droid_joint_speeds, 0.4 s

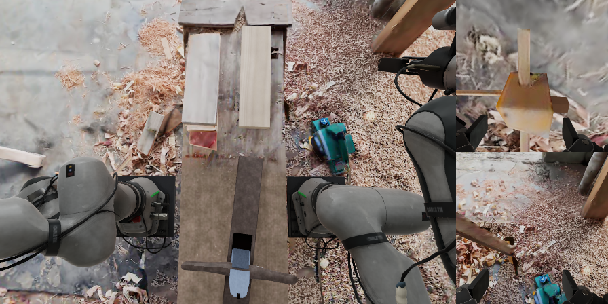R joints -2 -65 -9 -162 -6 127 -5, 350 -401 658, 50 -1 -87, -2 -100 0, 89. L joints 100 44 -11 -148 -32 174 -15, 27 616 106, 19 -27 -94, 68 73 -7, 89. Camera 88 9 1175, 9 -1 -100, 0 -100 1

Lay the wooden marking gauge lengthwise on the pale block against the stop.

[0.00, 0.00, 0.00, 0.00, 0.00, 0.00, 0.00, 0.00, 0.02, 0.09, -0.02, 0.03, 0.00, 0.06, 0.01, 0.00]
